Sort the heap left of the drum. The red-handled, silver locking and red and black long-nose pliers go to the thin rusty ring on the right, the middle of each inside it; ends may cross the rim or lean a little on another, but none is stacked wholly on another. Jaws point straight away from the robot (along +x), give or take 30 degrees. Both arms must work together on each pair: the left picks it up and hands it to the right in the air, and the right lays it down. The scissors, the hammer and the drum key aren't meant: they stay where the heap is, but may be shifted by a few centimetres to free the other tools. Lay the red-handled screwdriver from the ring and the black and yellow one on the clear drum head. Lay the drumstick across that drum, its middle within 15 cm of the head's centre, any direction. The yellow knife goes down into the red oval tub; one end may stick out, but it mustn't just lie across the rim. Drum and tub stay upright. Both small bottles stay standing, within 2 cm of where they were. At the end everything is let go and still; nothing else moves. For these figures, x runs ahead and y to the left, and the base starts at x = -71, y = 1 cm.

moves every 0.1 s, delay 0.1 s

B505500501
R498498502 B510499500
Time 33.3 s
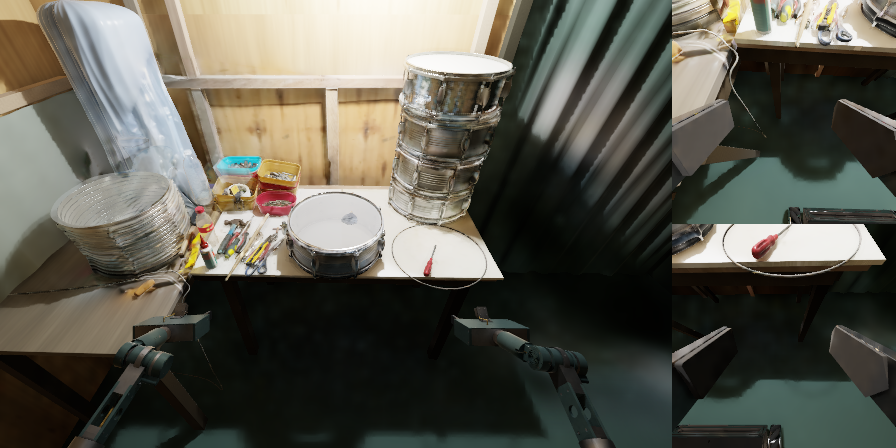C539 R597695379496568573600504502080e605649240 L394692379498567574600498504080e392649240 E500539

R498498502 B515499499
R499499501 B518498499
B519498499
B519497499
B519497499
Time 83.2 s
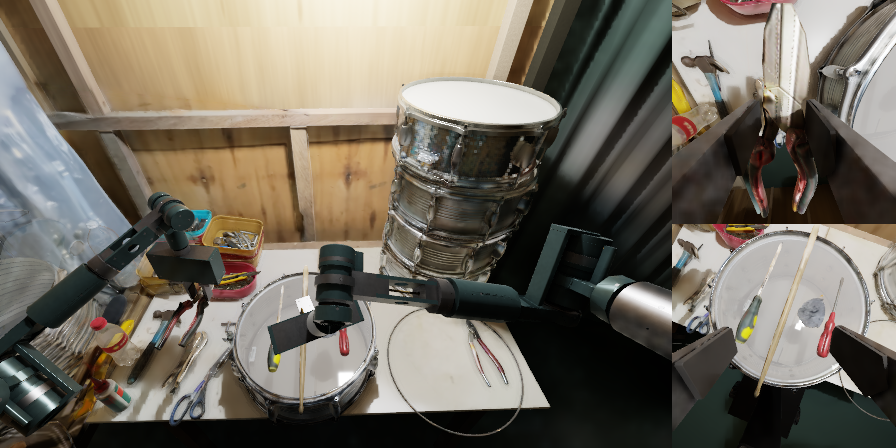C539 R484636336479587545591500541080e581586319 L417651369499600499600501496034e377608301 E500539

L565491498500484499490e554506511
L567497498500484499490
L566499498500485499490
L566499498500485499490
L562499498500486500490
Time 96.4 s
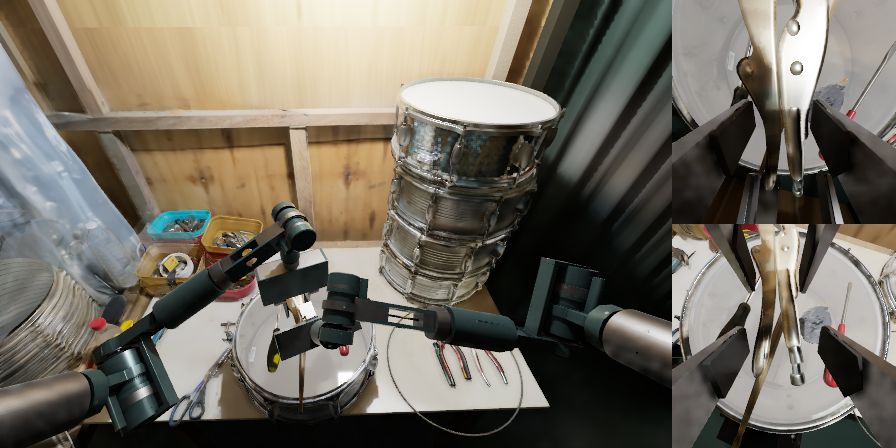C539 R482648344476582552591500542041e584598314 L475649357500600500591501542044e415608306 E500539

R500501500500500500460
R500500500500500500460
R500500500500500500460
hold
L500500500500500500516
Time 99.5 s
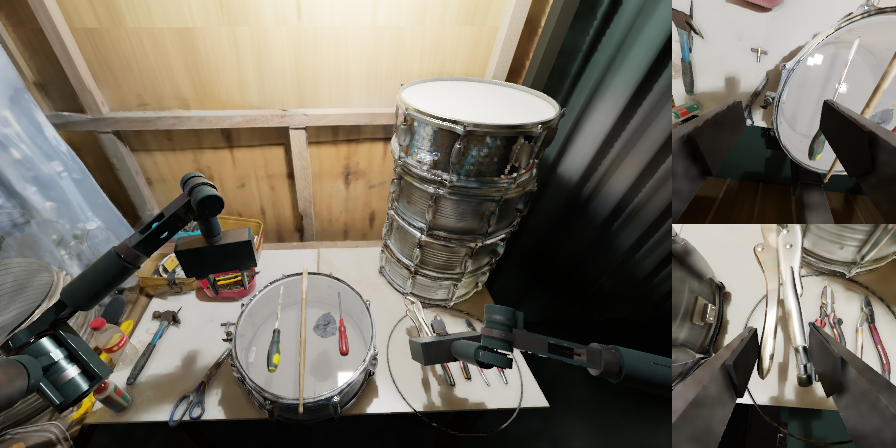C539 R559676351494583556599499512041e647602294 L435639365500600500597500525060e384604308 E500539

R505557493
R502544494
R501531496e493517487
R500521498e495513489
R500517498
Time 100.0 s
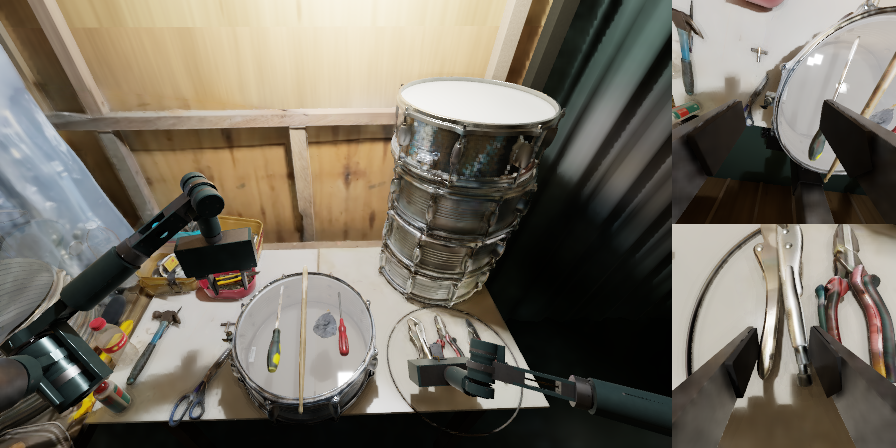C539 R562700348497583555600499507041e643612287 L435639365500600500597500525060e384604308 E500539

R500509499499500500514
R500502499499500500514
R500500500500500500510
hold
hold
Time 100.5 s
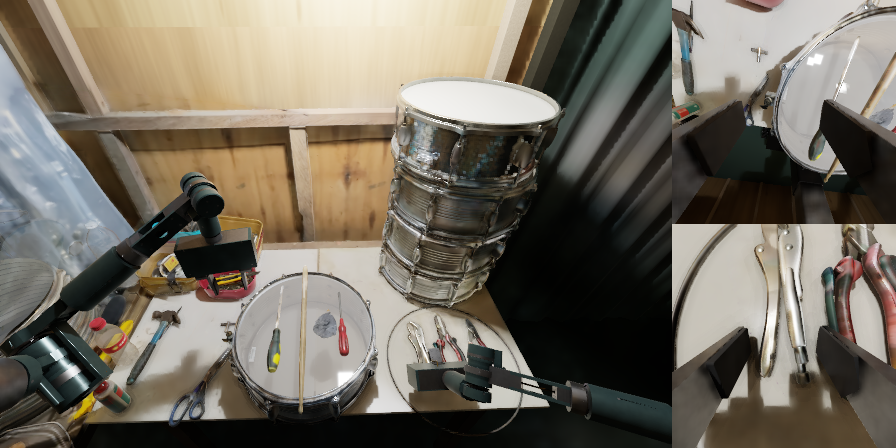C539 R562701349497583555600499507056e643613286 L435639365500600500597500525060e384604308 E500539

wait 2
R500490499
R500479499
R504462499
R510449498
R518445499
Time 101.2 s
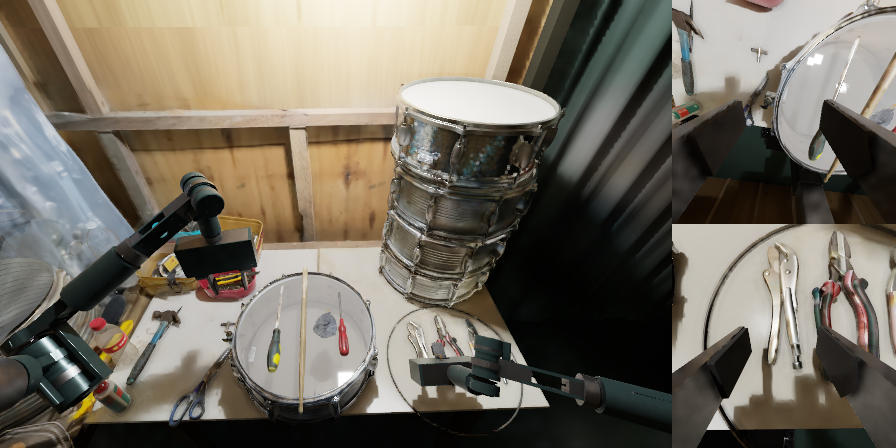C539 R563687347496584555600500507055e647608288 L435639365500600500597500525060e384604308 E500539

R524447499
R521460500
R515473501
R507487501
R503496501
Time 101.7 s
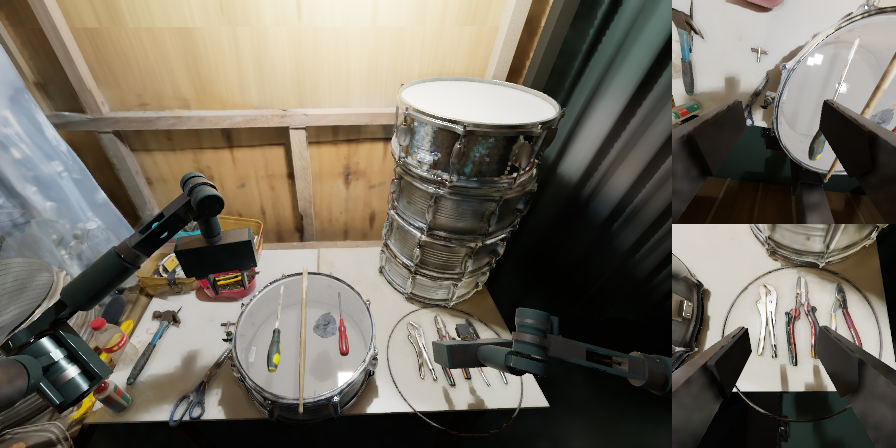C539 R571669347496583555600500507055e657597288 L435639365500600500597500525060e384604308 E500539

hold
hold
hold
hold
hold
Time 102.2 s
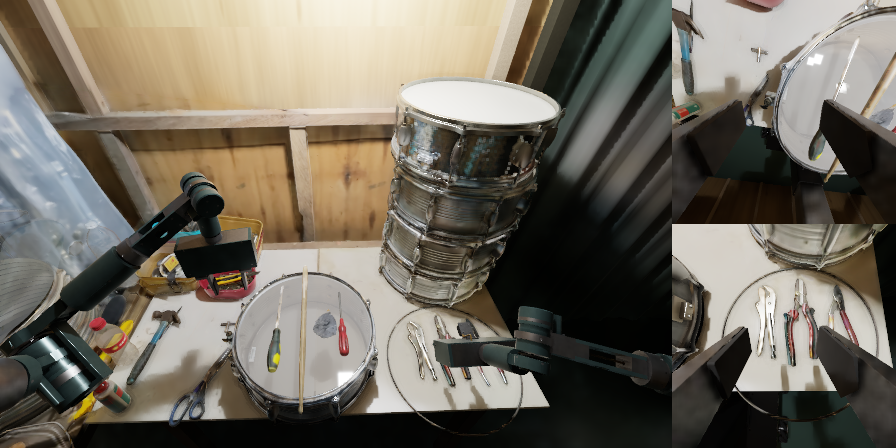C539 R571669347496583555600500507055e657597288 L435639365500600500597500525060e384604308 E500539

hold
hold
hold
hold
hold
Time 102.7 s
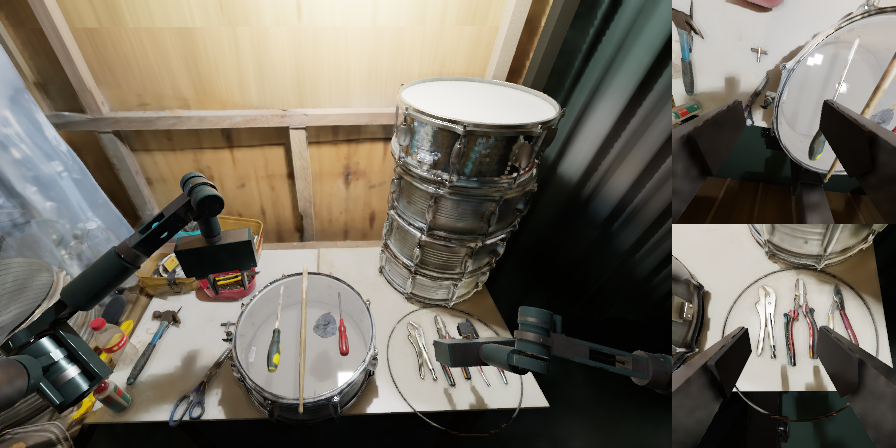C539 R571669347496583555600500507055e657597288 L435639365500600500597500525060e384604308 E500539

hold
hold
hold
hold
hold
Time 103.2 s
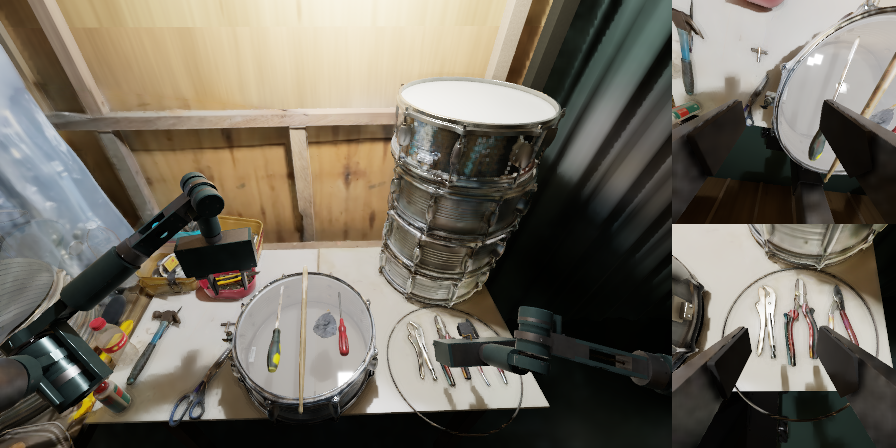C539 R571669347496583555600500507055e657597288 L435639365500600500597500525060e384604308 E500539

done
